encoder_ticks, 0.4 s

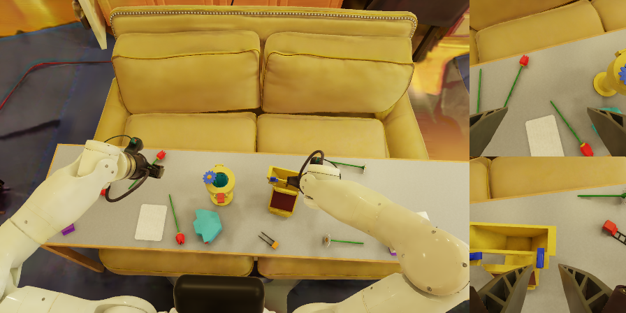R joints -120 51 108 -118 167 15 -40, 452 -247 415, 41 -8 -91, -17 -99 1, 27. L joints -63 -22 54 -112 -141 57 35, 457 262 498, 41 -12 -90, -27 -96 0, 85. Camera 12 -34 1450, 46 2 -89, 4 -100 -1
687,2625,3280,702,3952,2216,1591,27,1335,1798,2668,768,442,2700,2451,85

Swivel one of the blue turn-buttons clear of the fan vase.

632,2621,3319,715,3960,2179,1565,26,1335,1798,2668,768,442,2700,2451,85
